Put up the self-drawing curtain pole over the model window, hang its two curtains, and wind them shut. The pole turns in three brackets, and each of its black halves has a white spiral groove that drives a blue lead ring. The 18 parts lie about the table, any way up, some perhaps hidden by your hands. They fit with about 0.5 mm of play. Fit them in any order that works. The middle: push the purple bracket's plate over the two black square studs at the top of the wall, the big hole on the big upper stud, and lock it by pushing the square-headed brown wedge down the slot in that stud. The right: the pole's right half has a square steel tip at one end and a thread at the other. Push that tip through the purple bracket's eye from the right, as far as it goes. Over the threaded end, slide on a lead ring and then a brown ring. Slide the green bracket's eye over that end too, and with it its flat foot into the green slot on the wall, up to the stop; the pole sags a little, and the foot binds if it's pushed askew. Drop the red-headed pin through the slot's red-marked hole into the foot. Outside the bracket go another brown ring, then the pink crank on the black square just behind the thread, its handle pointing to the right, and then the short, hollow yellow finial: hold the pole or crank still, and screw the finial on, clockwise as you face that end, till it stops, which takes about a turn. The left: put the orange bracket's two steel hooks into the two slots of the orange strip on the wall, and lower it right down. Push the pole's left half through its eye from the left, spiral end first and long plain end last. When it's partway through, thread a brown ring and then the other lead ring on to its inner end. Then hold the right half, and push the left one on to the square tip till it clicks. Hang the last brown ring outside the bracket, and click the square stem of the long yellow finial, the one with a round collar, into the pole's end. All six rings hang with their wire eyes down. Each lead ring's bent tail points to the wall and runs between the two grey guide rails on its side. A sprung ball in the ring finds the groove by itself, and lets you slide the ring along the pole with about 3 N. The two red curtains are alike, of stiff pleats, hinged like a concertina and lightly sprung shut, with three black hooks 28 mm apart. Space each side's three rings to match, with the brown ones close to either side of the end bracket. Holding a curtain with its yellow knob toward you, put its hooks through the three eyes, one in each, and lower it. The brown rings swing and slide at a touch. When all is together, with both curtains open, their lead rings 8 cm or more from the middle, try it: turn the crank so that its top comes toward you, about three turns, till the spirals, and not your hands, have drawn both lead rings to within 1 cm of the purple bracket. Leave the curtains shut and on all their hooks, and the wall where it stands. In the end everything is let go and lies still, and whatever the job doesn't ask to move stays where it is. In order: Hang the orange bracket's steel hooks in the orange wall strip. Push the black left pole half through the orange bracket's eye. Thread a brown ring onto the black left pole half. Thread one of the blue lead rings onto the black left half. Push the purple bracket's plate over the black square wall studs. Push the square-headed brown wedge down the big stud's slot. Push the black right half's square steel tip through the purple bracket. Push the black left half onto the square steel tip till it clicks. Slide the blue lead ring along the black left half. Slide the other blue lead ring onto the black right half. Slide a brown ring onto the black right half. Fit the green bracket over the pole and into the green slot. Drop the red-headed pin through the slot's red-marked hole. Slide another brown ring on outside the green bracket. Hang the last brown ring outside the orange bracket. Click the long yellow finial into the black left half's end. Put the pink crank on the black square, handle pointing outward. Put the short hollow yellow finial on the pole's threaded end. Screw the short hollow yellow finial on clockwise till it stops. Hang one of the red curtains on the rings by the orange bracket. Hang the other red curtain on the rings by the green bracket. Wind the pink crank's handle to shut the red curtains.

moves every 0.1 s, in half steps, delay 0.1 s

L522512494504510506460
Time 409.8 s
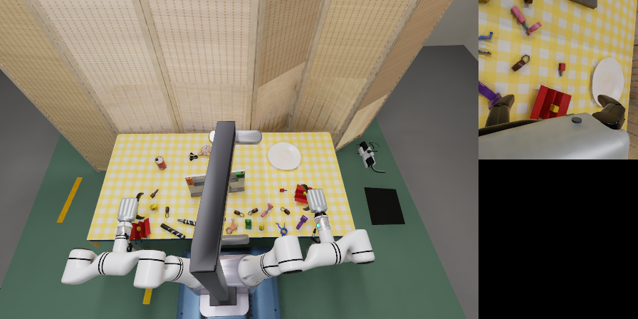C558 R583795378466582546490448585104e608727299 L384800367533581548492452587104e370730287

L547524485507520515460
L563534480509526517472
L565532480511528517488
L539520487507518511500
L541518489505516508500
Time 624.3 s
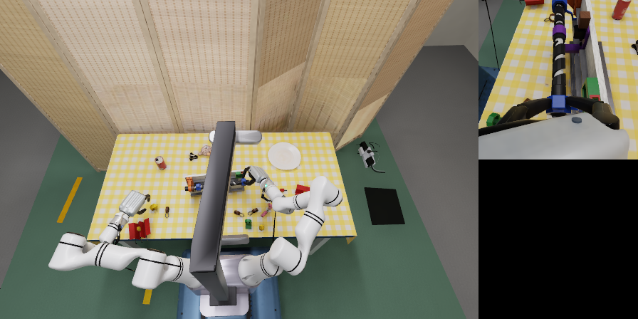C558 R509789397429570489485500599016e581705342 L391794364531593520534469589032e371709294

R488498497
R484496497500500498490
R482496499
R486498499
R494500498
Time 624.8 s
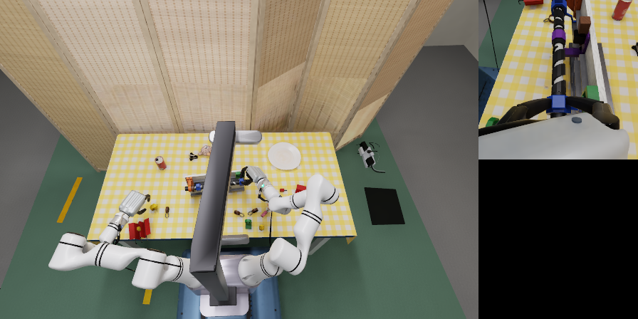C558 R506789397430571490485500599016e578705343 L391794364531593520534469589032e371709294

hold
hold
hold
R488498499
R480498497
R474498496
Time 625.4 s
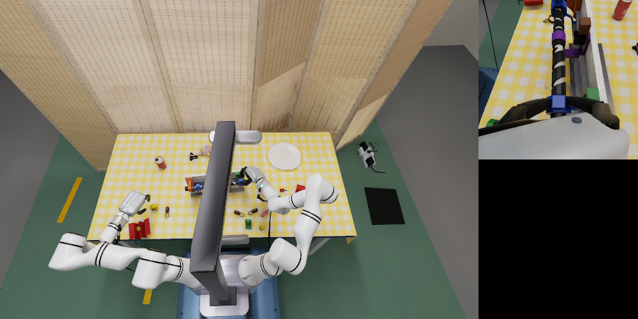C558 R504789396430571490485500599016e577705344 L391794364531593520534469589032e371709294

R476500496
R484498499
R486498497
R486498499
R484498497
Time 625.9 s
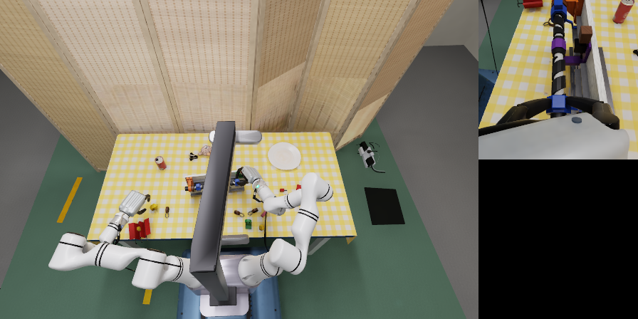C558 R500789396430571490485500599016e574706346 L391794364531593520534469589032e371709294

R486498499
R484498499
R482498497
R488498499
R496498500
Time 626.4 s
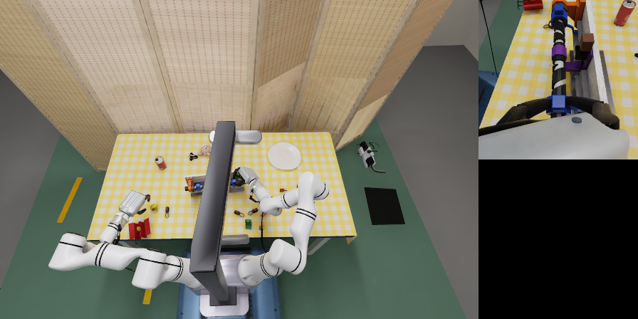C558 R497789395430571490485500599016e571707348 L391794364531593520534469589032e371709294

hold
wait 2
R498498502500500500520
R498498502500500500520
R498498500500500500512
R502502500500500500505
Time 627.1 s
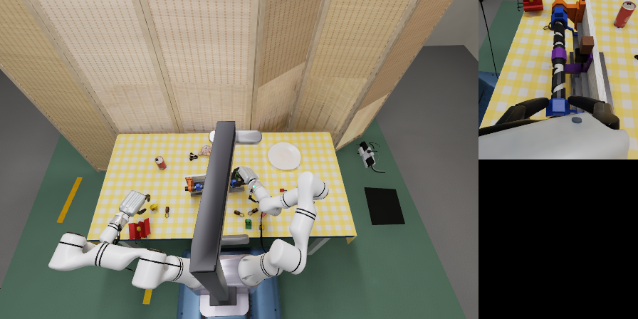C558 R496788395430571490485500599025e571706348 L391794364531593520534469589032e371709294

hold
hold
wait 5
R532470502
R564440506
R574442503502502498526
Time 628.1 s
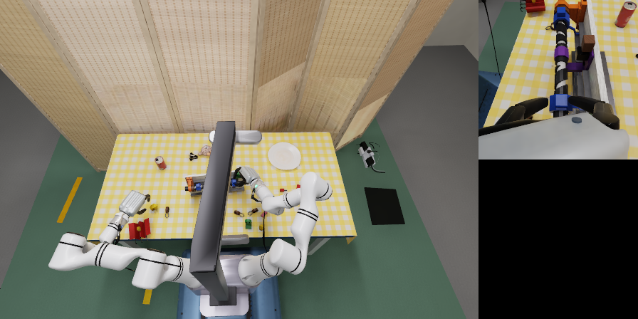C558 R500785395430570489485500599026e574703345 L391794364531593520534469589032e371709294

R565464486500500498526
R560478478500498500513
R562486476502498500505
R560496468
R559500464
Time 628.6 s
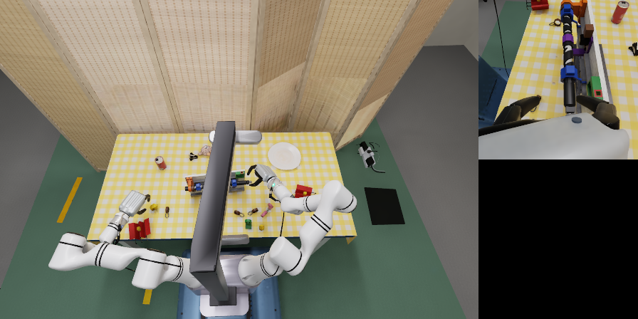C558 R518778391430570490485500599048e588694330 L391794364531593520534469589032e371709294

R555508462500488494500
R551518457501476490500
R534516474501482492500
R523522480501480490500
R516528473503470490500
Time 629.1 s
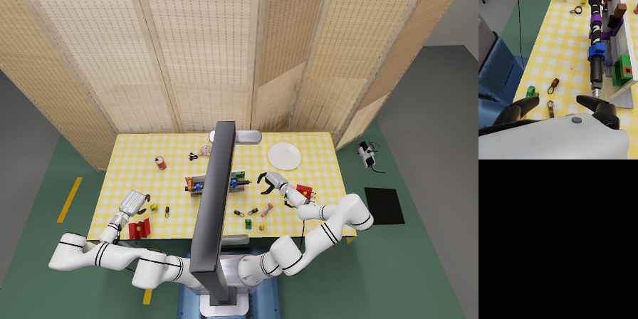C558 R529781383434573481474502596049e597694318 L391794364531593520534469589032e371709294

R514544469501464486500
R504550470501462484500
R490556475503462484500e491522538
R480562477503462484500
R467558482503464488500
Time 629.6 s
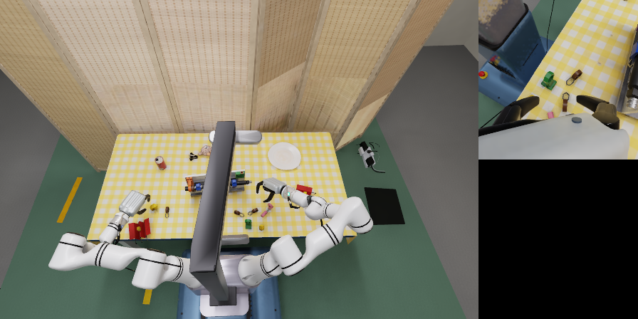C558 R530793375451579463447506584049e599701319 L391794364531593520534469589032e371709294

R461558485501466490500
R471540490500476494500
R468538492500478494500
R458548495501474492500
R458544493501476492500
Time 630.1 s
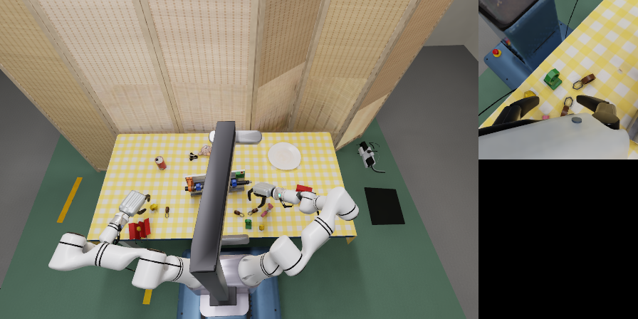C558 R522806373468582453428511569049e592708332 L391794364531593520534469589032e371709294

R460544495501476492500
R456550499501474492500
R456542497500476494500
R458540497500476494500
R460540499501476492500
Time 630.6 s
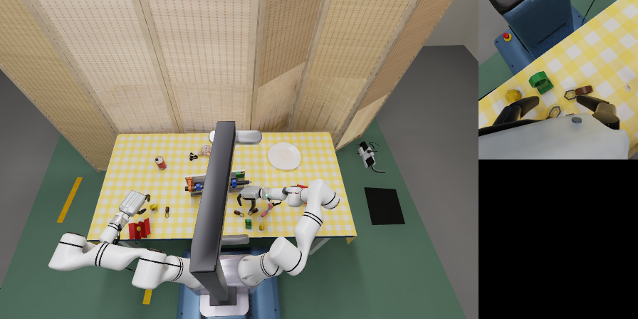C558 R511817372484584448417517553049e581715344 L391794364531593520534469589032e371709294

R462536497500476494500
R478522499500484496500
R484520499500490498500
R484520501500492498500
R484518497500490498500
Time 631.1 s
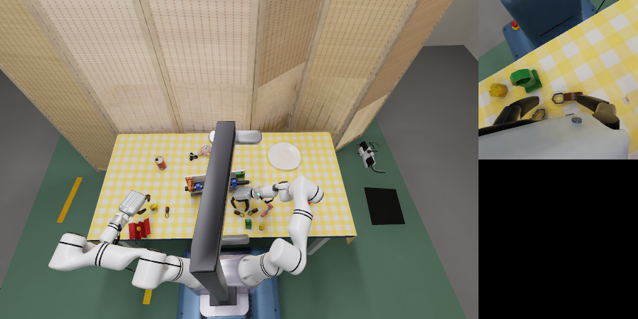C558 R505825373495584446411521541049e569720350 L391794364531593520534469589032e371709294

R486514497500492498500
R490514497500494498500
R490512499500494500500
R490510499500494500500
R488510497500494500500
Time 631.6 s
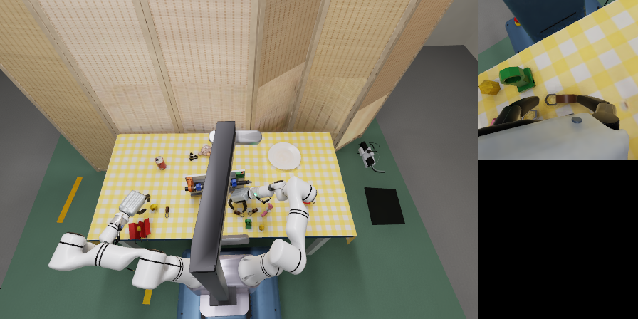C558 R502829373499584446410522536049e564723352 L391794364531593520534469589032e371709294

R490508497500494500500
R494504498
hold
hold
hold
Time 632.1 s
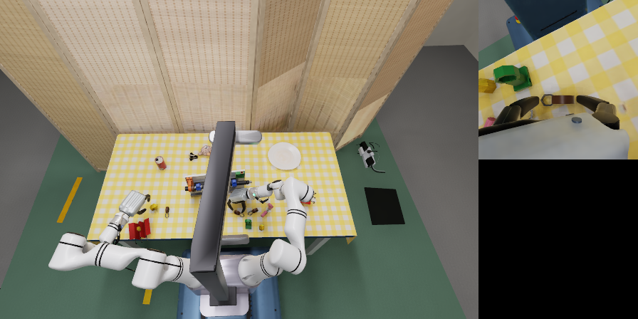C558 R501830373500584446409522534049e562725352 L391794364531593520534469589032e371709294

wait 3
R500512500
R500520500
R502524498
R502514500
R502510500
R502512500
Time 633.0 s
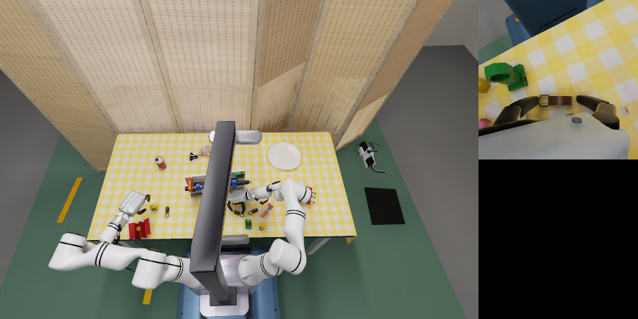C558 R501834373501584446408522533049e561729352 L391794364531593520534469589032e371709294

R502516498
R502514498
R500512500
R500508500
R502506498
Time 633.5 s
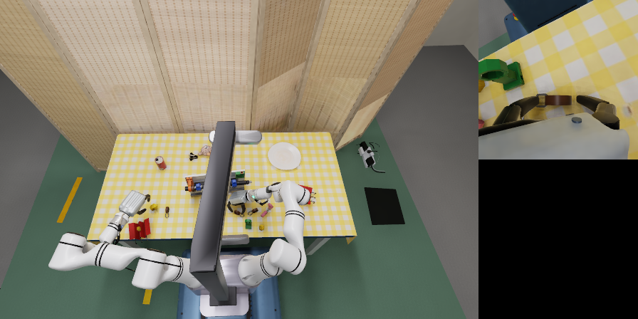C558 R501837373501584446408522533049e561731352 L391794364531593520534469589032e371709294

R502502500500500500460
R502502500500500498460
R500500500500500500471
R500500500500500500471
R502500500500500500471
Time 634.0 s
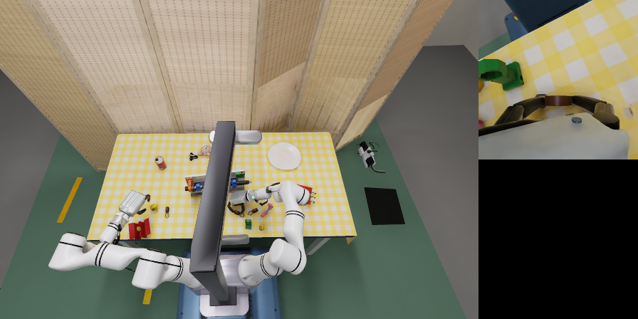C558 R501838373501584446408522533034e561731352 L391794364531593520534469589032e371709294

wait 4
R504460500500502504490
R506418498501504508490
R518414499505508522490
R533432492506512534490
R549444487504516536490
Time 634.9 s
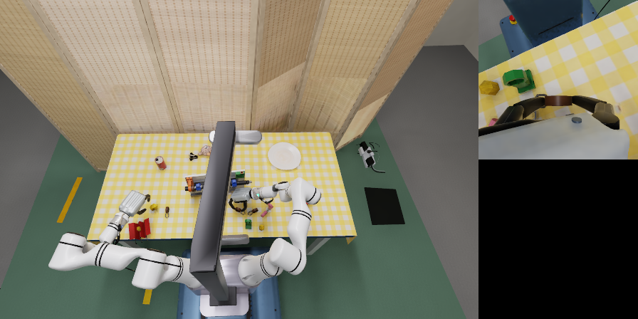C558 R504824372490585448407511536034e571724349 L391794364531593520534469589032e371709294

R549440491506516536490
R556442500508516535490
R562444506510518535490
R565452516514522533490
R563456522514524531490
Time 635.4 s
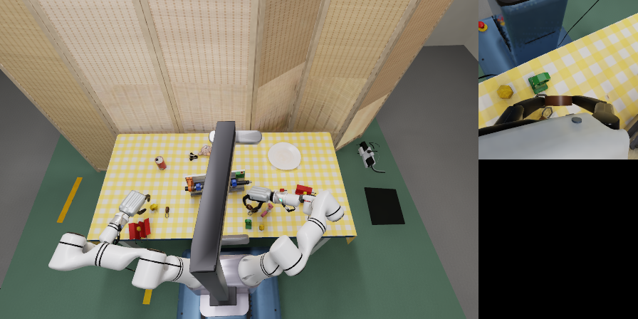C558 R519810371457580458415480549034e590729335 L391794364531593520534469589032e371709294

R554460528514524529490
R550464533516526525490
R543470539516528523490
R537474541519528521490
R529478542519530517490
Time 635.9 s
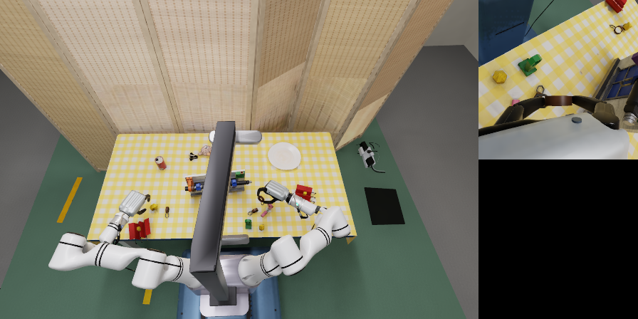C558 R533802379432572482436455562034e597739324 L391794364531593520534469589032e371709294

R525480542519532517490
R515482541519532515490
R509486541519532513490
R501488538517532513490
R496490536517534511490
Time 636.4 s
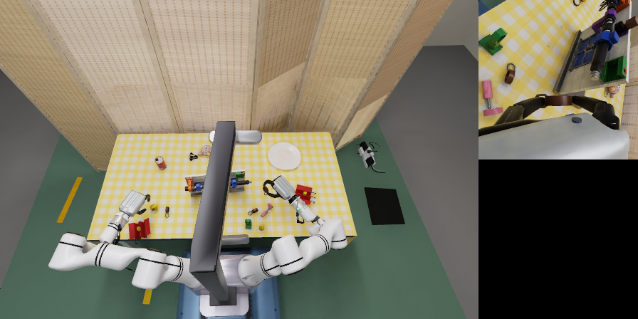C558 R538798390424563516461436566034e597750315 L391794364531593520534469589032e371709294

R486490533517534509490
R480492529517534509490
R472494522517532509490
R467494518518532507490e451558489
R477494510510520507490
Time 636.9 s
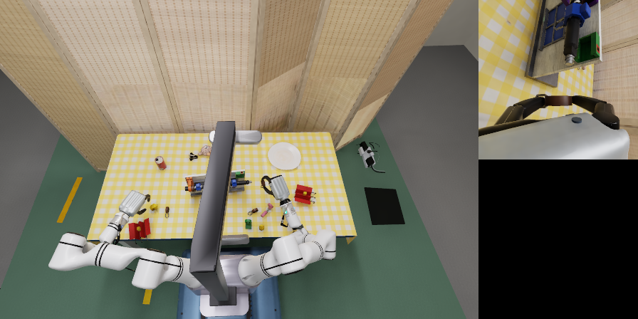C558 R534796397432554549484423562034e590763309 L391794364531593520534469589032e371709294

R478494503504510506490
R480496503504510502490
R474496500504506504490
R482498501504506502490
R486498501504506500490
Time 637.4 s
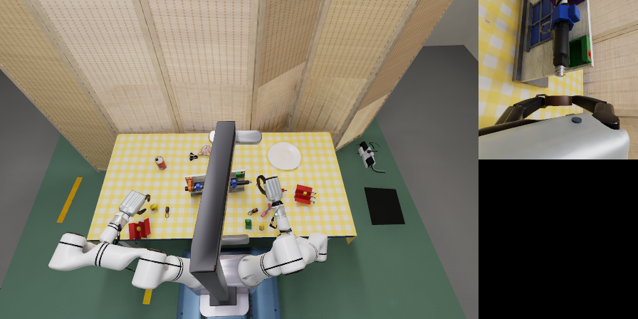C558 R528796398436550558492420559034e583769308 L391794364531593520534469589032e371709294

R486498501504506502490
R486498503504506502490
R484496503504506500490
R490496501
R496498500
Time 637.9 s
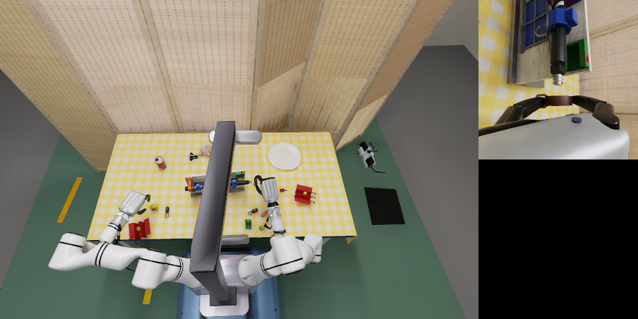C558 R525795398439548563494418557034e579773308 L391794364531593520534469589032e371709294

hold
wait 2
R494500500498500502490
R488500501498500504490
R486502501498500506490
R492502501
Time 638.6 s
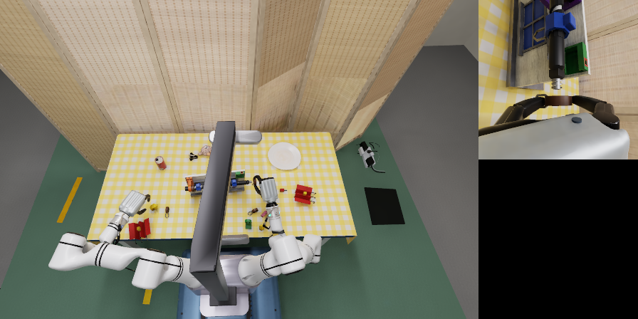C558 R523795398438547563496418557034e578773308 L391794364531593520534469589033e371709294

hold
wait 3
R500502500
R500504500498500498490
hold
hold
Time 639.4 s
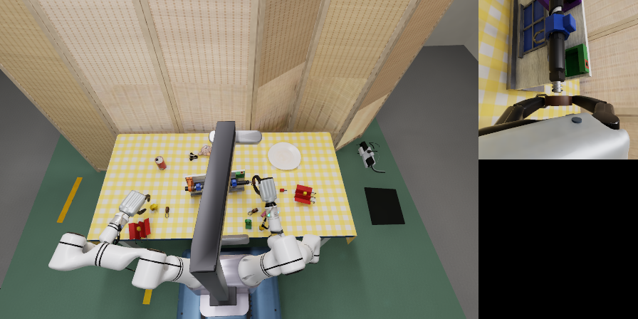C558 R522796398438548563497419558034e578774308 L391794364531593520534469589033e371709294

hold
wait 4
R494498498
R488498497
R484498497
R482498497
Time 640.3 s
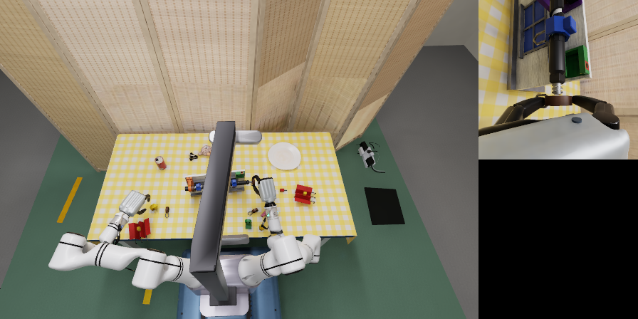C558 R522795398439548563496419558034e578774308 L391794364531593520534469589033e371709294

R482498499
R482498499500500504490
R474498496e485502517
R466498496e483504519
R460496493
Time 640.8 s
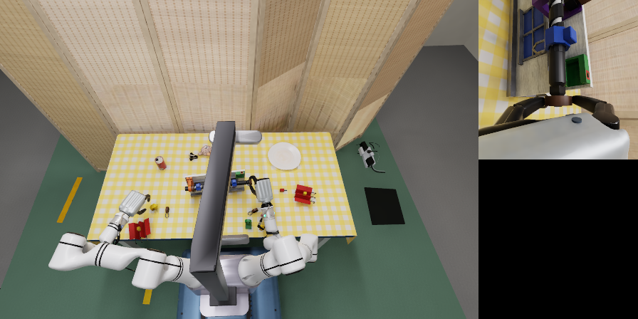C558 R517796398439548563497419559034e575775309 L391794364531593520534469589033e371709294

R460496493
R476496496
R478498497
R478498499
R474498496e487500519
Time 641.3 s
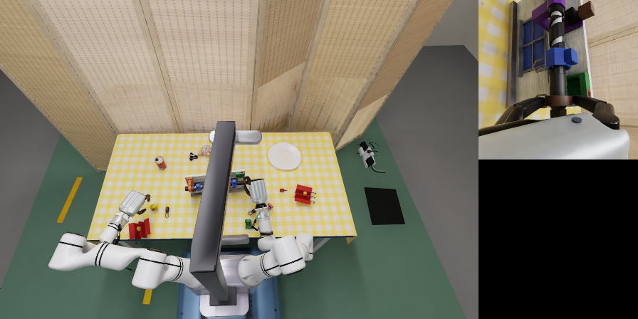C558 R510795396438548563497419559034e572776310 L391794364531593520534469589033e371709294

R486498499e493496522
R488498497
R490498499
R484498497
R482498497
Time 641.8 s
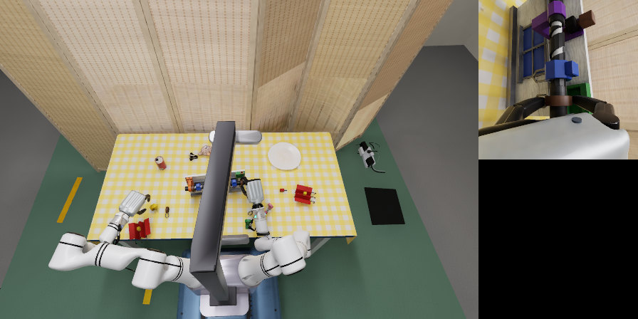C558 R506795396438548563497419559034e569776313 L391794364531593520534469589033e371709294

R484498499
R490498499e493496516
Re497496516
hold
hold
